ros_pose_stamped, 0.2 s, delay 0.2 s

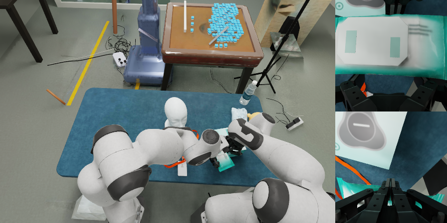R 320 -282 161, -11 32 -94, -86 -51 -7, 1. L 274 -187 152, 11 -18 -98, -86 -51 0, 85. Camera -129 28 1169, 56 4 -83, 8 -100 1
right_pose: {position: {x: 0.3202, y: -0.2822, z: 0.1608}, orientation: {x: -0.858, y: 0.483, z: 0.131, w: 0.115}}
right_gripper: {position: 0.0013}
left_pose: {position: {x: 0.2737, y: -0.1874, z: 0.1525}, orientation: {x: 0.863, y: -0.494, z: 0.093, w: 0.054}}
left_gripper: {position: 0.0850}

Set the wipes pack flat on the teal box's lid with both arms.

right_pose: {position: {x: 0.3494, y: -0.2995, z: 0.1609}, orientation: {x: -0.821, y: 0.540, z: 0.129, w: 0.131}}
right_gripper: {position: 0.0003}
left_pose: {position: {x: 0.3221, y: -0.2173, z: 0.1489}, orientation: {x: 0.835, y: -0.539, z: 0.095, w: 0.059}}
left_gripper: {position: 0.0847}
